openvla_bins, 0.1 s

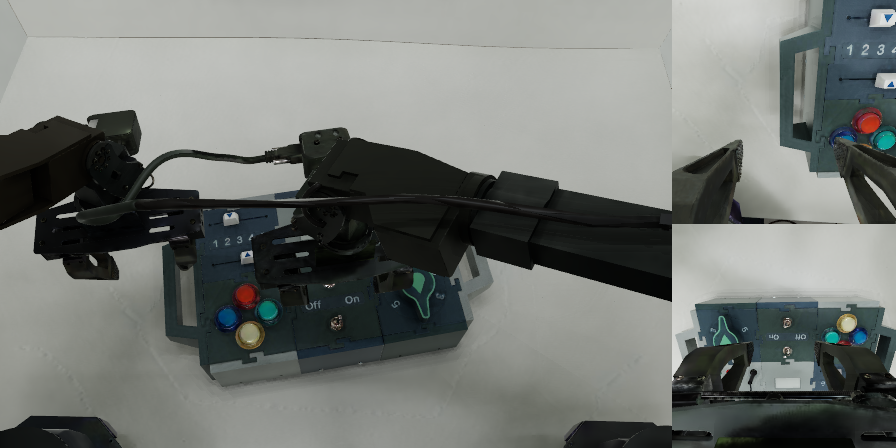R 6 65 598, 0 46 89, -99 14 -7, 66. L -201 44 631, 0 48 88, 99 -14 8, 66. Camera 750, 0 -46 -89

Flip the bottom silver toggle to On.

128 128 128 128 128 128 254 128 128 128 128 128 128 254
